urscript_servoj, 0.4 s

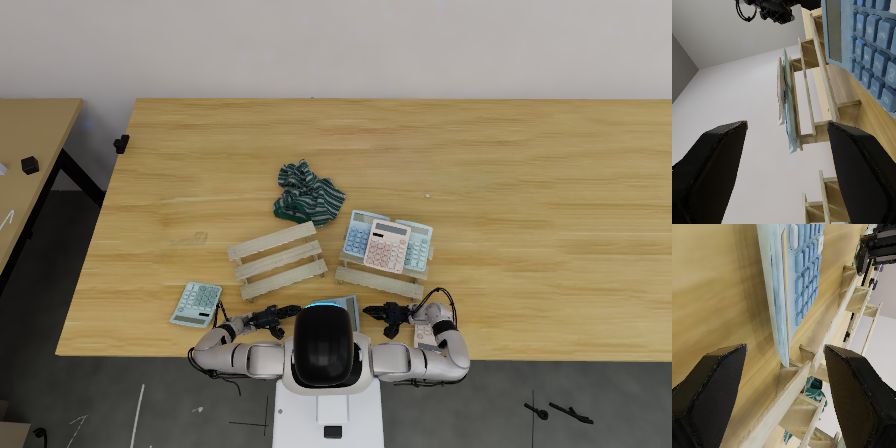R joints 5 -64 15 -1 -73 -64 -18, 187 -119 62, 18 85 -50, 0 51 86, 45. L joints -12 64 -61 11 76 -22 68, 193 98 86, 27 -96 6, 25 1 -97, 46. Camera -166 -20 1192, 51 0 -86, 0 -100 0
servoj([0.0844, -1.1117, 0.2648, -0.0215, -1.2785, -1.1094, -0.3057]) # right
rq_move(117) # right
servoj([-0.2136, 1.1196, -1.0688, 0.1921, 1.3269, -0.3840, 1.1836]) # left
rq_move(116) # left

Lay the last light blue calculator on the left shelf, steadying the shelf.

servoj([-0.0156, -1.1124, 0.2970, 0.0074, -1.2906, -1.1897, -0.3471]) # right
rq_move(115) # right
servoj([-0.2103, 1.1670, -1.0705, 0.2329, 1.3508, -0.3923, 1.2455]) # left
rq_move(114) # left
